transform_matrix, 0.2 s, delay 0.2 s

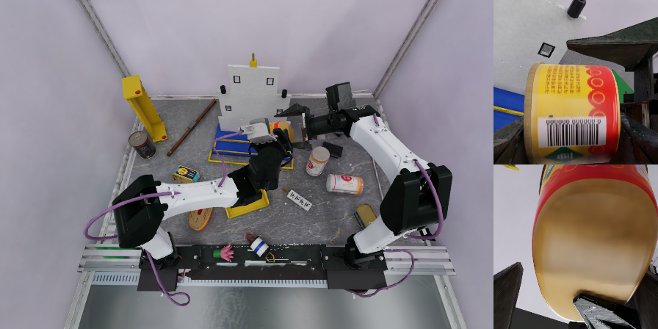R 335 -66 273, 14 87 -47, -89 -10 -45, 83. L 323 -55 278, 99 -12 -1, -10 -88 47, 43. Camera -108 16 857, 49 3 -87, 1 -100 -3
right matrix: 0.444 -0.885 0.138 0.335 -0.477 -0.103 0.873 -0.066 -0.758 -0.454 -0.468 0.273; gripper: 0.083
left matrix: 0.068 -0.105 0.992 0.323 0.461 -0.879 -0.124 -0.055 0.885 0.465 -0.012 0.278; gripper: 0.043

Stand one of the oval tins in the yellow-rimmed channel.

right matrix: 0.426 -0.895 0.133 0.333 -0.493 -0.105 0.864 -0.068 -0.759 -0.433 -0.486 0.269; gripper: 0.084
left matrix: 0.053 -0.120 0.991 0.323 0.494 -0.859 -0.131 -0.057 0.868 0.497 0.013 0.286; gripper: 0.000
